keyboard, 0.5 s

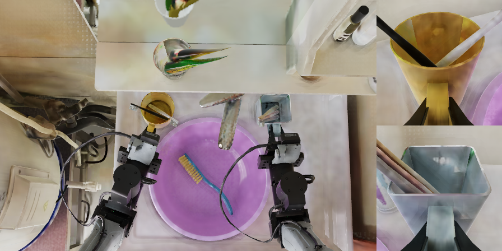R 207 1055 169, -6 26 96, 100 0 6, 17. L -103 1049 163, 25 38 89, 95 9 -31, 15. Camera 1139, -1 99 17, 100 1 0

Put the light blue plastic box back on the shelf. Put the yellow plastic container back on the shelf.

R> a1 r1 x17 L> w1 x15
